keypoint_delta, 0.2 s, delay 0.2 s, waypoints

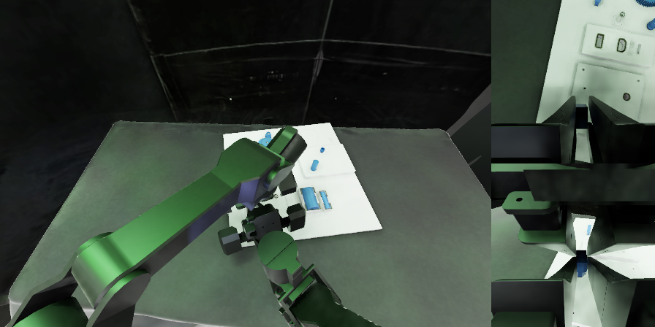R -3 460 203, -31 28 91, 95 0 32, 10. L -9 460 230, -11 93 35, 95 0 31, 14. Camera 540, -3 82 58, 100 4 0

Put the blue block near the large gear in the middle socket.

R501500500507500503488500497 L499500500487501496513501504
